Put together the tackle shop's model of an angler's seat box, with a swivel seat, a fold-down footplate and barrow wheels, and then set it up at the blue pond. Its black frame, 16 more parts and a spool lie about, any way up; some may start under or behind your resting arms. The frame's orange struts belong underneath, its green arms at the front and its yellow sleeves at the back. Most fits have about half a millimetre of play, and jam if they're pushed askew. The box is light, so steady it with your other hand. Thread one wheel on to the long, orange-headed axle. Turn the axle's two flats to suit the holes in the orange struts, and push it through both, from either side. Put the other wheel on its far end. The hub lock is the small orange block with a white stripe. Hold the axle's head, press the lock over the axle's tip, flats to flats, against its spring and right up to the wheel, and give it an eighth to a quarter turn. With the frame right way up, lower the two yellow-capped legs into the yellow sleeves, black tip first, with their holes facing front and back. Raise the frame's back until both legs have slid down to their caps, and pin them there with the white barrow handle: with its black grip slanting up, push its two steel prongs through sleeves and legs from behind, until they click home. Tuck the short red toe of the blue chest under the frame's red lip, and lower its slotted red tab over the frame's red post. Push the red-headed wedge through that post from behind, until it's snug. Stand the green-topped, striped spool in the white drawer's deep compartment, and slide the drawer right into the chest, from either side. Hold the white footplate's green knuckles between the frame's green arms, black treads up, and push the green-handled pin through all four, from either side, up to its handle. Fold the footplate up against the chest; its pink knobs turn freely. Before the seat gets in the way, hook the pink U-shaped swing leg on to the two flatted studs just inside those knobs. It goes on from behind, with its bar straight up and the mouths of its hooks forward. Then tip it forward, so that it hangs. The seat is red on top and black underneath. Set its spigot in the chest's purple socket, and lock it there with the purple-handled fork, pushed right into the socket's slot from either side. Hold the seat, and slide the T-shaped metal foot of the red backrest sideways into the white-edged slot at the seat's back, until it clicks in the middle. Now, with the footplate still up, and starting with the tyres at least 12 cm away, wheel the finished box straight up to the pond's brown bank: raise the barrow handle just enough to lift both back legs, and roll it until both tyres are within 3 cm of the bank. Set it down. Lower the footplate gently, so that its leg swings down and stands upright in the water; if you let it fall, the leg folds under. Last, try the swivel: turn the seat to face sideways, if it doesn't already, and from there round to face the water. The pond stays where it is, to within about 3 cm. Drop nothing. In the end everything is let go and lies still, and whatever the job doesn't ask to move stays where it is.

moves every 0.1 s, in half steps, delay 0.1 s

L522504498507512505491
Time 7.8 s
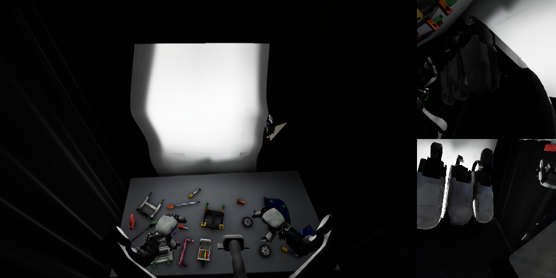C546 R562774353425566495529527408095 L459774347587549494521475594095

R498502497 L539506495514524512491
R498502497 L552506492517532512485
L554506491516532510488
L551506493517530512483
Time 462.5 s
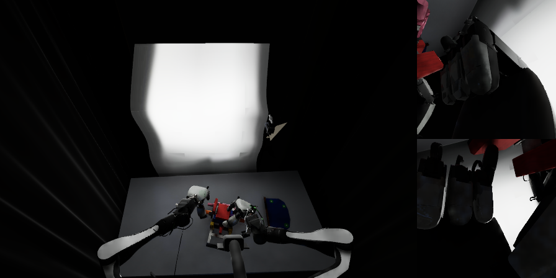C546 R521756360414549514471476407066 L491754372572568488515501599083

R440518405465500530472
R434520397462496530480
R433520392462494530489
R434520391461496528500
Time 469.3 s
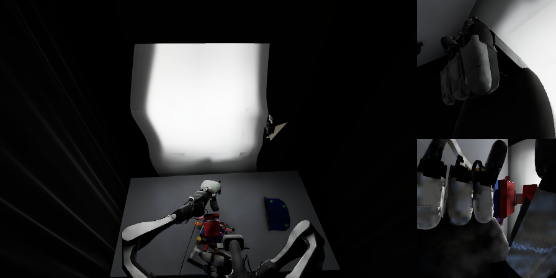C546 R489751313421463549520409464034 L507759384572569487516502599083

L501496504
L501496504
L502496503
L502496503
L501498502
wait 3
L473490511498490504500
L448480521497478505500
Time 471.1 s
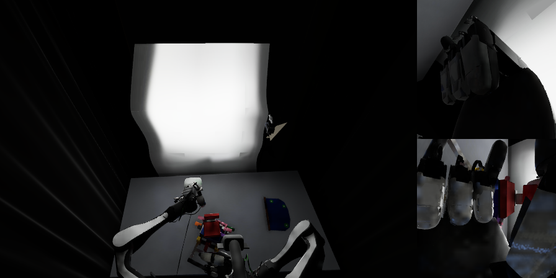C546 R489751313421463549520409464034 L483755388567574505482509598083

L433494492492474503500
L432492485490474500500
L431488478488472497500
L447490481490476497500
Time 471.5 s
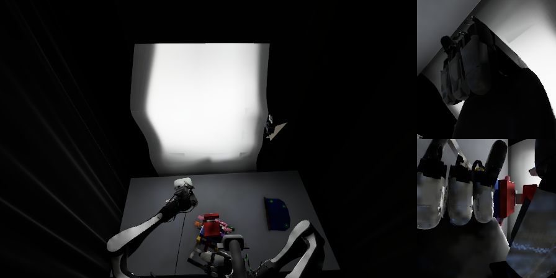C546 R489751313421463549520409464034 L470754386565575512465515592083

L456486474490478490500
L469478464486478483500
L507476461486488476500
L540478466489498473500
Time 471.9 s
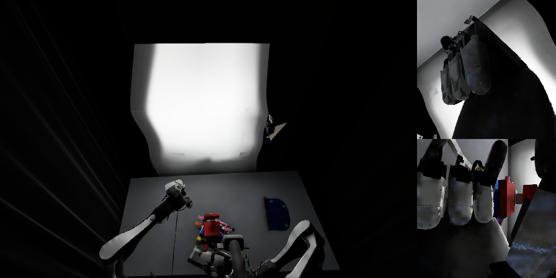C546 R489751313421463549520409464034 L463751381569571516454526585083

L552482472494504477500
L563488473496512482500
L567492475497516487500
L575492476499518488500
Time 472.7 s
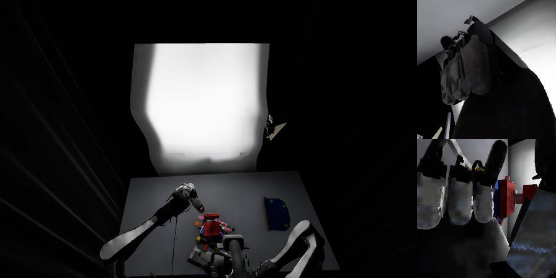C546 R489751313421463549520409464034 L483747372581558503470537588083

L576506460501524502500
L573510457502524506500
L566510458502524509500
L564512455506526513500
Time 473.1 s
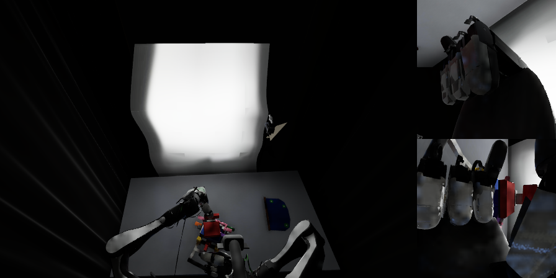C546 R489751313421463549520409464034 L496748365580560492482536592083

L563516450508526519500
L547514460507520515500
L543510461509520518500
L536510461513520523500
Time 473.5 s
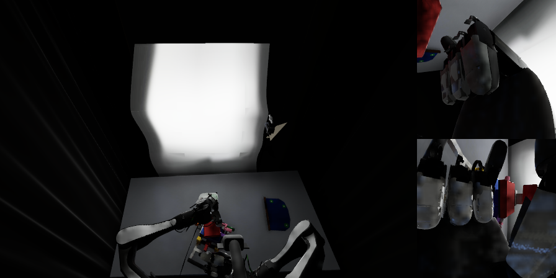C546 R489751313421463549520409464034 L506750358571568484492530595083

L523508471509514518500
L526504469512514518500
L520502471517514522500
L514502476514510517500
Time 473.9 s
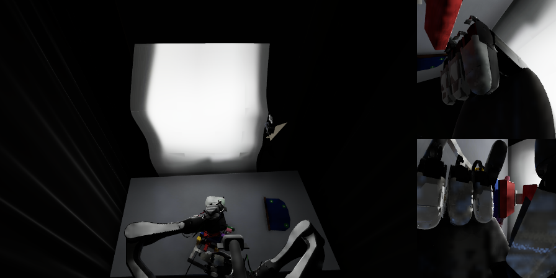C546 R489751313421463549520409464034 L510751353560579485497521598083

L516498475514510514500
L509494480516506518500
L508494481516506518500
L509496485510506510500
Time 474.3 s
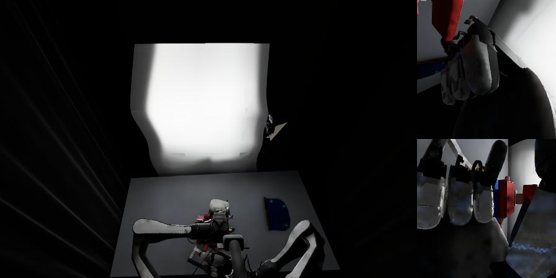C546 R489751313421463549520409464034 L512750350549586491499511599083

L503504488507504505500
L494510492504502505500
L489514493504500505500
L491514492505500503500
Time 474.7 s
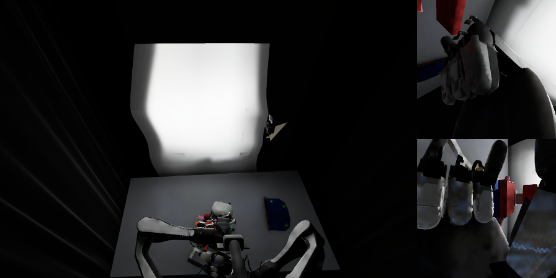C546 R489751313421463549520409464034 L512751348545589494501506600083

L493508495
L496504495
hold
hold
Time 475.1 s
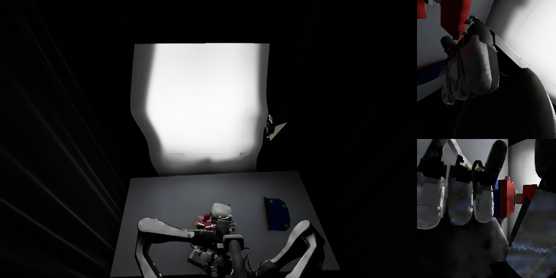C546 R489751313421463549520409464034 L511752347544590496501504600083

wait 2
L494500499
L488502501498498501500
L487502503
L491502502
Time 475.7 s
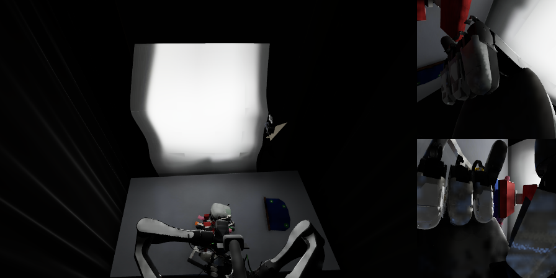C546 R489751313421463549520409464034 L510752347544590496501504600083

L493502501
L492502499
L494500499
hold
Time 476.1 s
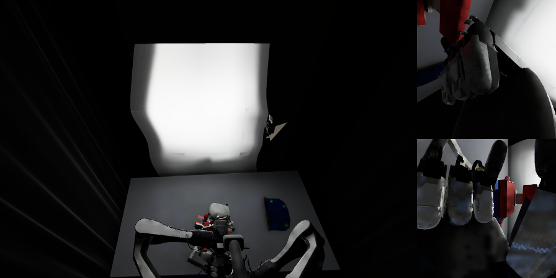C546 R489751313421463549520409464034 L509752347544590496500504600083

hold
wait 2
L497500500
L496500498
L494500499
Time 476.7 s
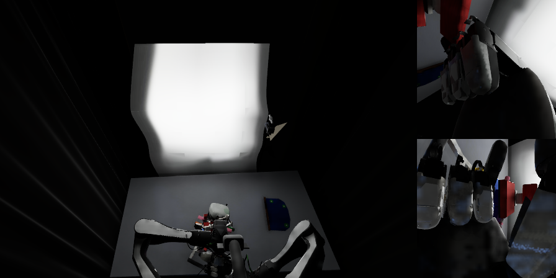C546 R489751313421463549520409464033 L509752347544590496500504600083

hold
hold
hold
hold
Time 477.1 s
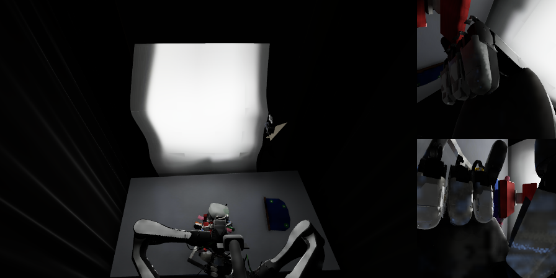C546 R489751313421463549520409464034 L508752347544590496501504600083

R519502475495498497500 L511490507501504494500
R536504451491496495500 L521478517501510489500
R547506437487494490500 L527470522502512483500
R535506460491498492500 L518478516503506488500
R533504461492498493500 L498488520500504484500
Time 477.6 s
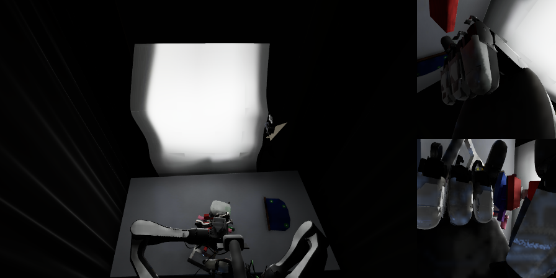C546 R494752305418469548518406469033 L512748349550587493507503600083

R539504449489496493500 L489490524499508480500
R549508436484494490500 L480486533500508474500
R533506458489496493500 L483490524500504484500
R524524463491498492500 L465488507499504483500
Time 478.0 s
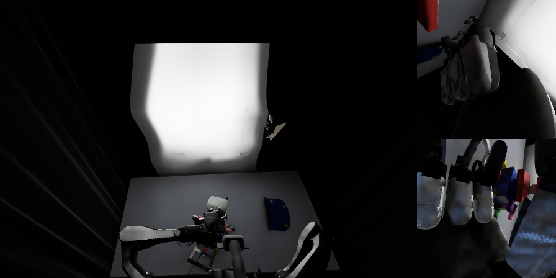C546 R500752297416474547515405474033 L511747353558581490513503599083

R522540457490496490500 L448486498500506477500
R522550450484494490500 L438484496500506474500
R496556472485494491500 L423484497503498478500
R473564498487494490500 L420484489502494480500
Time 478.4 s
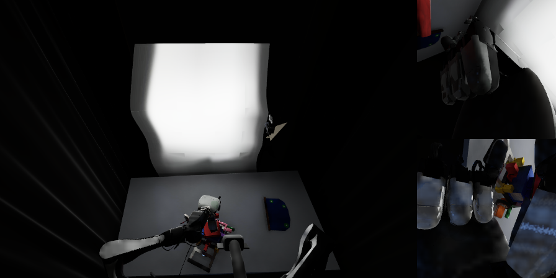C546 R504759288413483546510402483033 L502744353570570487518500598083

R457564513488494494500 L418482483502494480500
R467534513494498499500 L445488492503496488500
R467534516493496498500 L444492493501490492500
R462546520489496493500 L439490487501486492500
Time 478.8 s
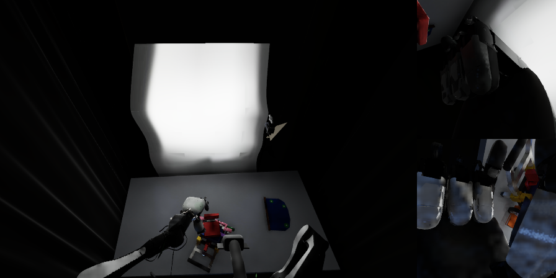C546 R500768290411490545506401489033 L490741351577563490515497599083

R451554526488494494500 L427488481503484490500
R466534522496498498500 L444492491502486496500
R472524530497498500500 L445504495498484501500
R477526539495498497500 L438514496494480502500
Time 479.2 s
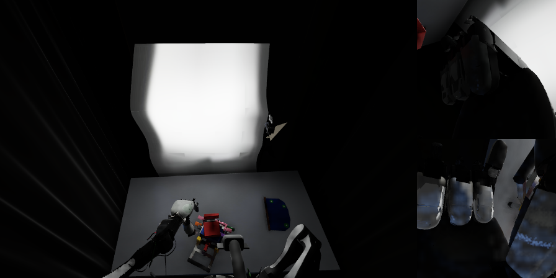C546 R493777294409497542501400496033 L479740349580560498506496600083

R474526548493498498500 L427518494492478503500
R485518540 L427534504487478510500
R495508522 L437546511483480514500
R499502506 L455544510483484514500
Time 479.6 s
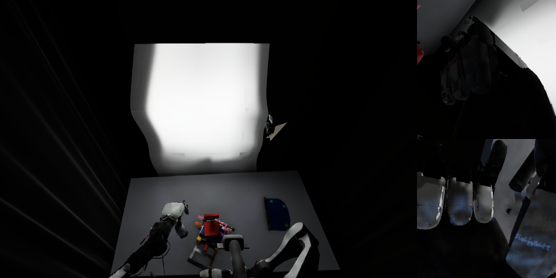C546 R489781300409500541500400499033 L466745348577564504493502600083

L467548513481486515500
L470558516480486516500
L474552515483490514500
L477552516484490515500
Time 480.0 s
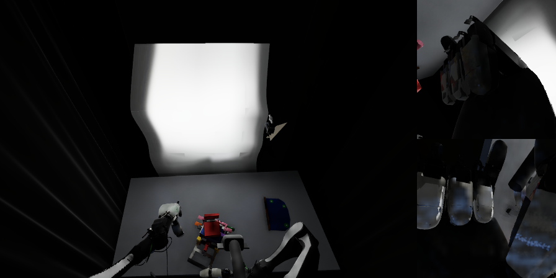C546 R489781300409500541500400499033 L458754350570572503482514597083

L475552517482490516500
L477550516482490516500
L491528512492494509500
L495524509495496507500
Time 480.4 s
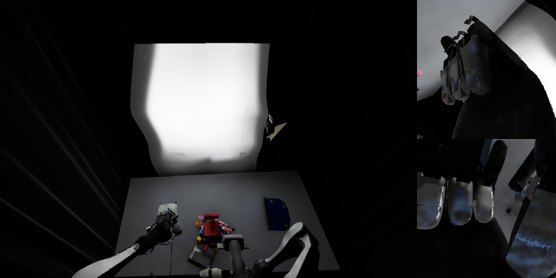C546 R489781300409500541500400500033 L453763352563578500474521594083

L491526507493496508500
L488526507492494509500
L491522507495494507500
L495518507495496504500
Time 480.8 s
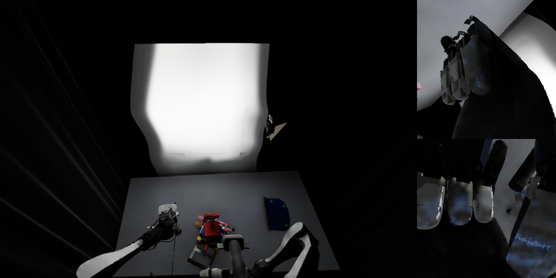C546 R489781300409500541500400500033 L451767354558581499469524592083

L495516507495498504500
L495514507495498504500
L494514505497496505500
L494514505497496505500
